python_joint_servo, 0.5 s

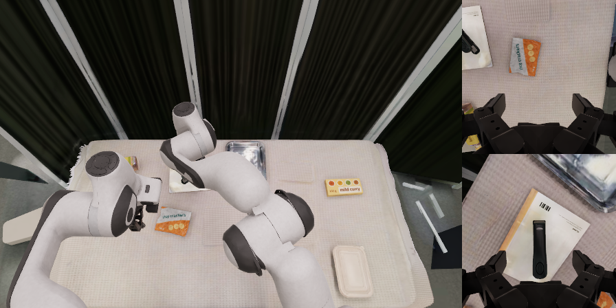R joints 32 43 1 -79 -1 121 40, 617 142 130, -1 -1 -100, -78 -62 1, 85. L joints 1 -41 0 -153 0 112 45, 333 255 310, 1 0 -100, -100 -1 -1, 85. Camera 65 -26 1174, 49 2 -87, 4 -100 0
right.servo_j([0.554, 0.750, 0.017, -1.371, -0.018, 2.111, 0.692])
right.gripper.move(0.085)
left.servo_j([0.013, -0.713, 0.002, -2.668, 0.000, 1.963, 0.783])
left.gripper.move(0.085)

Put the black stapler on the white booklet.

finish()
